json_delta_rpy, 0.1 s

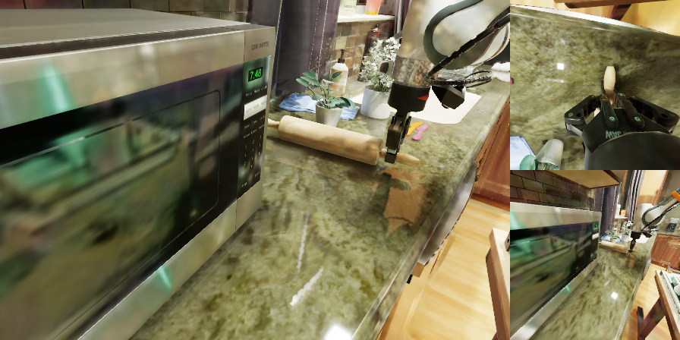R 386 -157 32, 0 2 -100, 9 100 2, 20. Camera 373 636 349, 36 -81 -46, -90 -44 7

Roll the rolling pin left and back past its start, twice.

{"arm": {"position": {"x": -0.2, "y": -3.0, "z": 0.0}, "rotation": {"roll": 0.0, "pitch": 0.0, "yaw": 0.1}, "grip": 0.00}}
